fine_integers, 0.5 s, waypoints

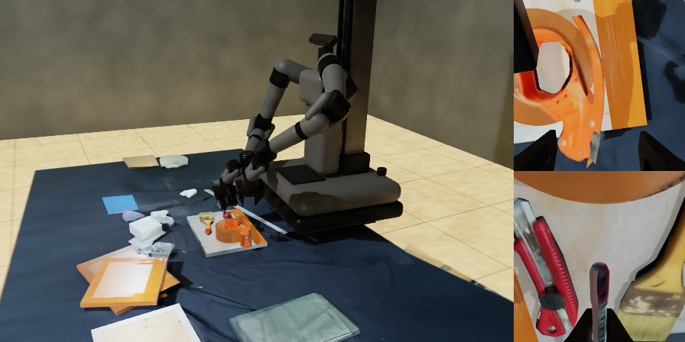R 414 -28 86, 9 -15 -99, 100 0 9, 8. L 359 141 173, -5 -32 -95, -99 15 0, 47. Camera 871 1637 880, -32 -88 -34, -94 34 0
41392,-2760,8604,21096,20958,-679,801,35881,14128,17289,18705,-21842,3150,4697

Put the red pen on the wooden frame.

41515,-2772,5009,21067,20891,-644,229,35888,14135,17282,18709,-21841,3148,4791
